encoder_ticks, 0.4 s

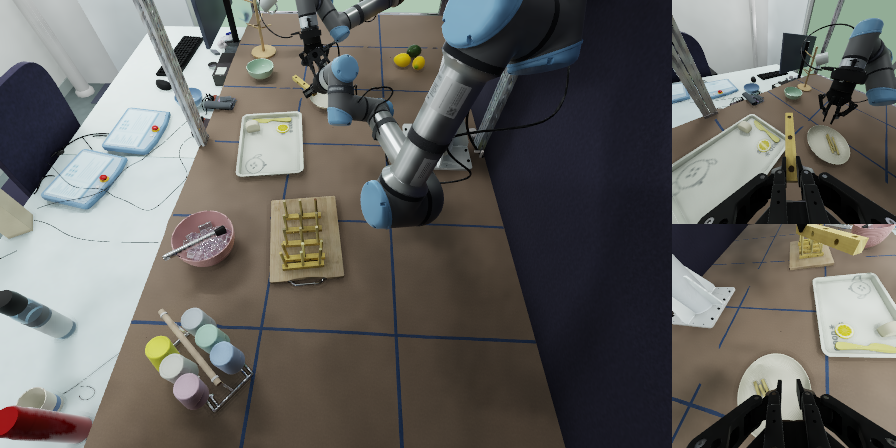R joints 56 -69 90 -61 150 -39, 503 -294 155, -19 43 -88, 98 17 -12, 26. L joints -32 -127 -97 -136 -96 -35, 500 -20 254, 42 -64 -65, -74 -65 16, 18. Camera 357 1109 1015, 3 -57 -82, -100 -4 -1
2680,1261,3067,1358,3752,1605,26,1683,606,940,495,955,1648,18

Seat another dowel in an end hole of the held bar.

2612,1221,3200,1090,3491,1238,25,1711,596,914,581,1019,1748,0
